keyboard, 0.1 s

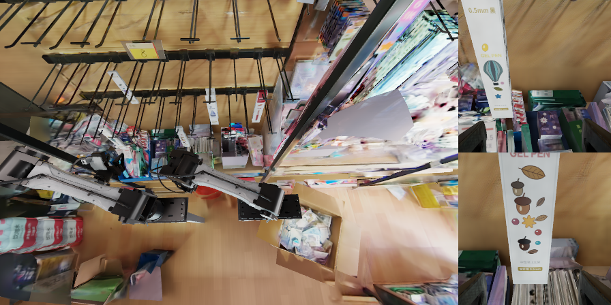R -231 836 371, -3 18 98, 100 -2 4, 67. L -533 755 300, 2 29 96, 100 -7 0, 67. Camera 1129, 0 92 39, 100 0 0

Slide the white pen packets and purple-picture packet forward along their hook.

R> w1 L> d6 r8 s1
